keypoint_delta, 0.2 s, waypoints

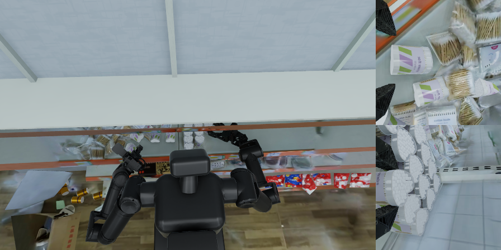R 146 1224 700, -77 25 58, 61 3 79, 53. L -335 1234 513, -23 79 57, 66 -30 69, 78. Camera 1289, 0 87 50, 100 0 0

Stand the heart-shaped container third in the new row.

R499504502489500484514502516 L494524517502500503496502496
